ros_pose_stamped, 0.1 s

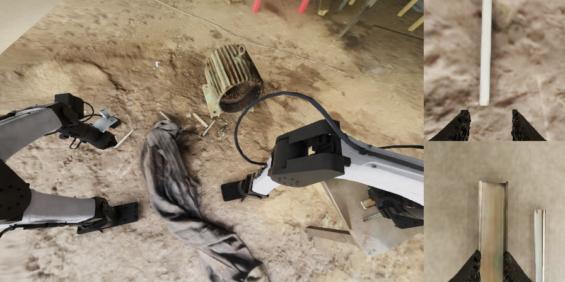R -122 -565 248, 2 -48 -88, -100 -4 0, 18. L 290 262 55, 13 -18 -98, -64 -76 6, 34. Camera -43 -46 651, 41 -18 -90, -20 -97 10
right_pose: {position: {x: -0.1224, y: -0.5646, z: 0.2484}, orientation: {x: 0.700, y: -0.669, z: 0.181, w: 0.172}}
right_gripper: {position: 0.0180}
left_pose: {position: {x: 0.2905, y: 0.2620, z: 0.0550}, orientation: {x: 0.935, y: -0.338, z: 0.091, w: 0.065}}
left_gripper: {position: 0.0342}

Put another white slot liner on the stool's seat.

right_gripper: {position: 0.0000}
left_pose: {position: {x: 0.3036, y: 0.2578, z: 0.0464}, orientation: {x: 0.930, y: -0.343, z: 0.120, w: 0.047}}
left_gripper: {position: 0.0345}
